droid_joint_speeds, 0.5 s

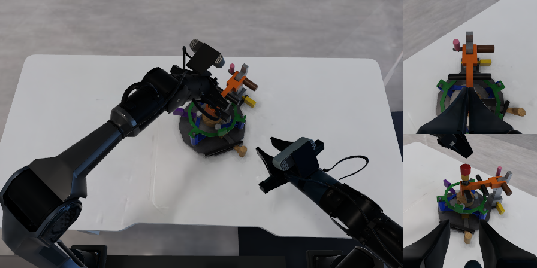R joints 40 53 -31 -21 13 19, 240 -128 234, 71 51 -48, 60 -80 4, 31. L joints -39 104 -91 2 40 -2, 397 -8 228, 52 -40 -75, -61 -79 0, 0. Camera 2 1 852, 40 2 -92, 2 -100 -1

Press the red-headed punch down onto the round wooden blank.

[0.07, -0.04, -0.01, -0.12, 0.10, 0.19, 0.69, 0.00, -0.01, 0.06, -0.01, -0.06, 0.00, 1.00]
